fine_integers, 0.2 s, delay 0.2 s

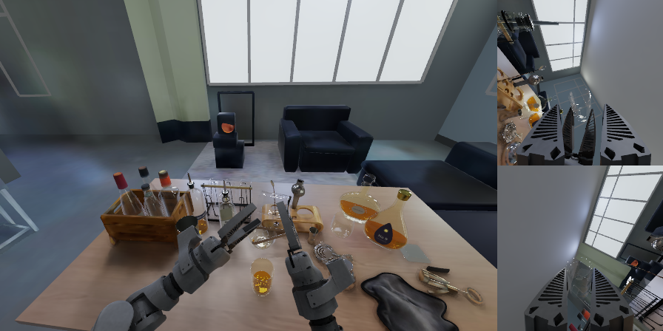R 262 -76 332, 83 23 51, 56 -32 -77, 60. L 257 6 316, 51 -79 36, -40 15 90, 103. Base. Camera -117 23 696, 87 -1 -50, -2 -100 -1
26231,-7628,33247,-10765,4755,-15955,6038,25671,633,31614,12235,1923,7269,10301,0,0,0

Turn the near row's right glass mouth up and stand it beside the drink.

25259,-7929,33344,-10090,5203,-15251,5510,26559,-1417,32558,12201,1921,7203,10426,-8,-3,-3
